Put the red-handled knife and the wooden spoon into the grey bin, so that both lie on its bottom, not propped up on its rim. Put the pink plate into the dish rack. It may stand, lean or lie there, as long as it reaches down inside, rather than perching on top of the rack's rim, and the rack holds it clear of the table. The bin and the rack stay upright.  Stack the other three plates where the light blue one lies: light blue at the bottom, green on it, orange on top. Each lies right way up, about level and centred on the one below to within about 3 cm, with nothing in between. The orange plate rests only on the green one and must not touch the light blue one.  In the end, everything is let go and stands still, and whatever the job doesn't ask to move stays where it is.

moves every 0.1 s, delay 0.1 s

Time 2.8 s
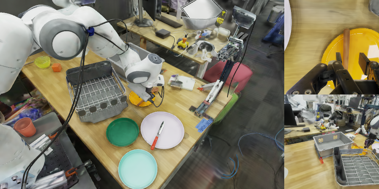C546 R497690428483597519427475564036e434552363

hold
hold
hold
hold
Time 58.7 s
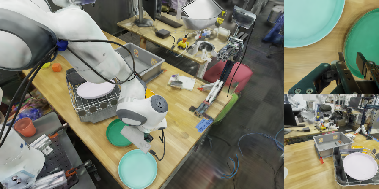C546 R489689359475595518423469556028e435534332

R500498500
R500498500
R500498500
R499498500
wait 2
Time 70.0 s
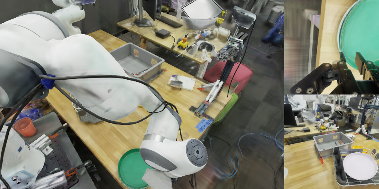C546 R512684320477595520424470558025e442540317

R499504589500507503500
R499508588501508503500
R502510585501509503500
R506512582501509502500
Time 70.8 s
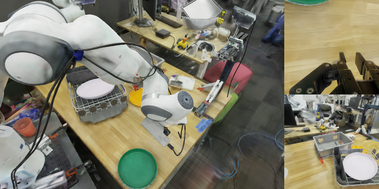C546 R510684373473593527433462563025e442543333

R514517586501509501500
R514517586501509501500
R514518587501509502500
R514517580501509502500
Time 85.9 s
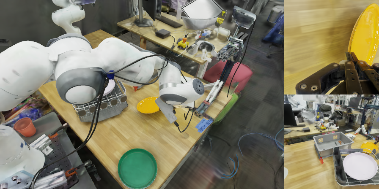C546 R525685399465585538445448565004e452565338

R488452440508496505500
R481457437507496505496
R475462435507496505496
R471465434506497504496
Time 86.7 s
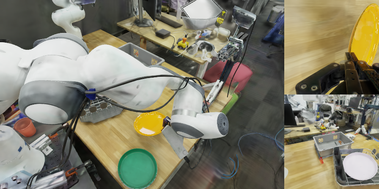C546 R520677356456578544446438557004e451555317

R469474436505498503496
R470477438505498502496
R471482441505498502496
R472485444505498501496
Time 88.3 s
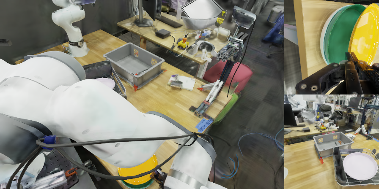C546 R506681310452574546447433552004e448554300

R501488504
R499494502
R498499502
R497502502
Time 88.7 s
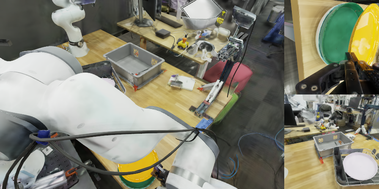C546 R506677311452574546446433552004e447552300

R498503501
R500502500
R501502499
R502501498
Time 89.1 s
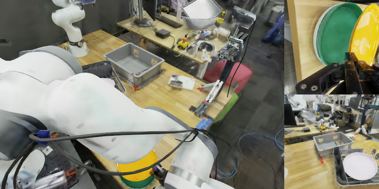C546 R505677312451574547447432551004e447552300

R502501498
R502501498
R502502499
R502502500
R502501500
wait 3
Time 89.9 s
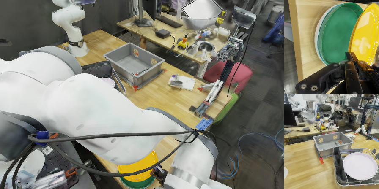C546 R506678311452574547447433552004e447552300

hold
R499509500502502502496
R497516500504504504496
R496528499505505506496
R496539498506506507496
R499539497505504506496
R502534498504503504496
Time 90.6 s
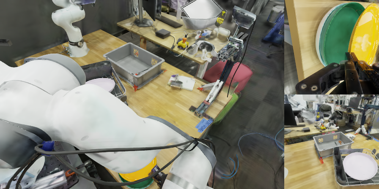C546 R504685311452570552452429552004e449557298

R505525499503501503496
R507516500
R507509499
R506505500
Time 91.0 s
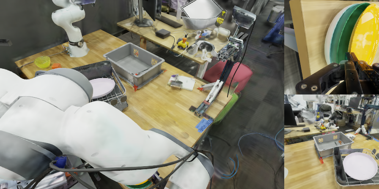C546 R504691311451569554454428552004e451562297

R504503500
R503503501
R503503501
R501503501
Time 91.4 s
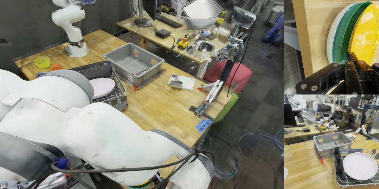C546 R505691311451569554454428551004e451564296

R501502501
hold
hold
hold
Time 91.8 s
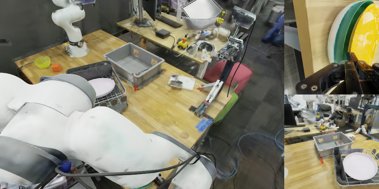C546 R505692311450568555455426550004e452566296

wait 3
R499499499
R499499499
R499499499
R497497499
R495496498
R495496498
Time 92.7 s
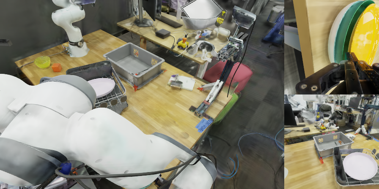C546 R505692311451567555455426550004e452566296

R495496499
R495496499
R495496500
R495496500
R495496500
R495496500
R496496500
R497497499
R498499499
hold
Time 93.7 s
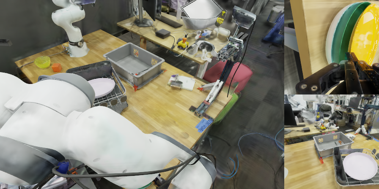C546 R504691311450567555455426550004e452564296

R500502499
R501503499
R502503499
R502503499
R502502499
R502502499
R502502499
R502502499
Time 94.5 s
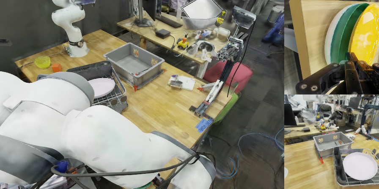C546 R504691311450567555455426550004e451564296

R501502499
hold
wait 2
R501502500500500500518
R502502499500500500518
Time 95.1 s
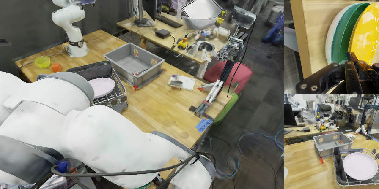C546 R504691310450568554455426551006e451564296

R502502499500500500516
R502502499500500500506
R508492492
R514483485
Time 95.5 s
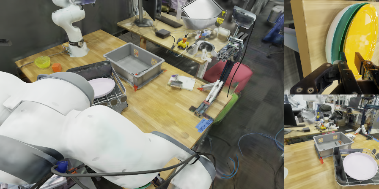C546 R504691310451568554455427551022e451563296

R519463485492500493524
R521444488485500488524
R517432500477500481540
R509424511470500477540
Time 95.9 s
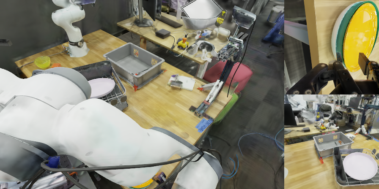C546 R513682305460578548447438558045e447555299

R497432518472500480540
R486444519477500484534
R480466513486501491524
R480485503492502496515
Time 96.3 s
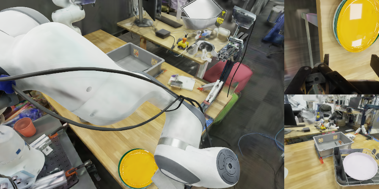C546 R517664311477593527436464568083e437535308

R484497497496502499505
R490502495497502500500
R494501498
R496499500
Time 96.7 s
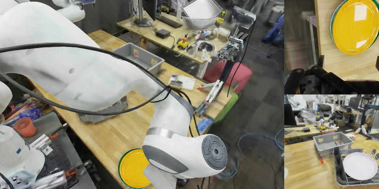C546 R513664310478594525436467569088e433530311

R498497501
R498496501
R499496501
R499498501
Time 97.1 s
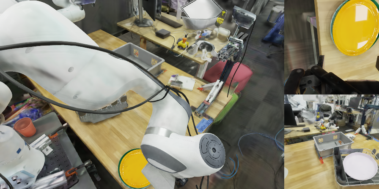C546 R513663310478595524437468570088e432529311

hold
hold
hold
hold
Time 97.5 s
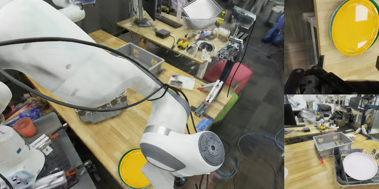C546 R512663310478595524437468571088e431529311

hold
hold
hold
hold
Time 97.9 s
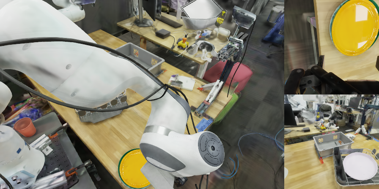C546 R512663310478595524437468571088e431529311

hold
hold
hold
hold
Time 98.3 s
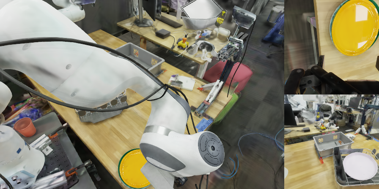C546 R512663310478595524437468571088e431529311

hold
hold
hold
hold
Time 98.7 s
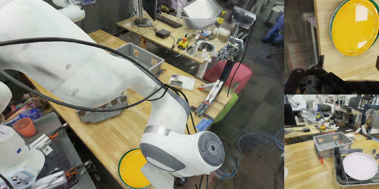C546 R512663310478595524437468571088e431529311

done
